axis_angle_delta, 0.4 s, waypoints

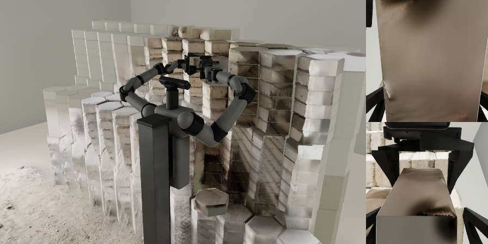R 496 182 1365, 55 84 0, 0 0 100, 90. L 546 246 1361, 72 -70 0, 0 0 -100, 90. Base. Camera -1115 -1052 1740, 71 61 -34, 65 -76 0

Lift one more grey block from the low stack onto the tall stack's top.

right position: -2.8 -3.2 0.1; rotation: -0.12 -0.28 0.95 0.8; gripper: 9.0
left position: -3.1 2.6 0.2; rotation: -0.64 -0.76 -0.06 0.5; gripper: 9.0
base: 0.0 0.0 0.0
